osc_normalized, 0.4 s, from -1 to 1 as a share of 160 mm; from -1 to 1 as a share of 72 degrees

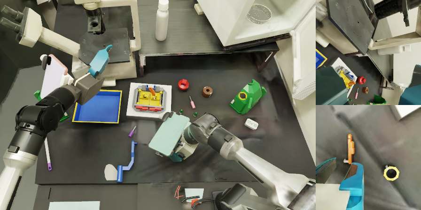R 195 -126 45, 12 13 -99, 75 -66 1, 29. L 442 105 275, 81 -38 -45, 25 -46 85, 22. Camera -2 10 846, 45 -10 -89, -12 -99 5

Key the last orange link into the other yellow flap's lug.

[0.003, 0.000, -0.009, 0.000, 0.000, 0.000, 0.55, 0.000, 0.000, 0.000, 0.000, 0.000, 0.000, 0.66]
